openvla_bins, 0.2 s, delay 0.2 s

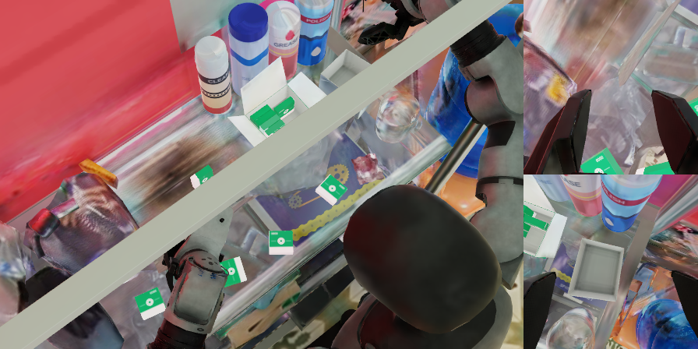R 176 -241 934, -46 9 89, 49 -81 33, 82. L -112 109 932, -20 -16 97, 90 36 25, 44. Camera 959, 0 -39 -92

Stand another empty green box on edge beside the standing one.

128 128 128 128 128 128 255 122 137 124 107 131 146 186
